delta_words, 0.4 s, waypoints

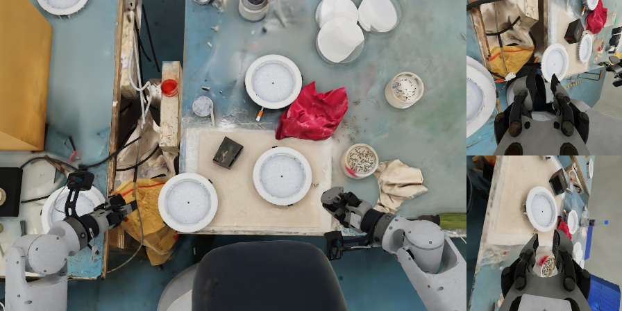R 226 1107 98, -70 55 45, -14 -73 68, 29. L -253 1104 84, 55 70 45, 79 -61 -1, 24. Camera 1219, 0 98 18, 100 0 0

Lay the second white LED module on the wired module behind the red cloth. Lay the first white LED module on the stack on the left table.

R left 26 down 51 near 12 tipaway 7 ccw 17 tipright 9 close 1 L right 33 down 53 near 6 tipnear 13 tipright 6 close 1
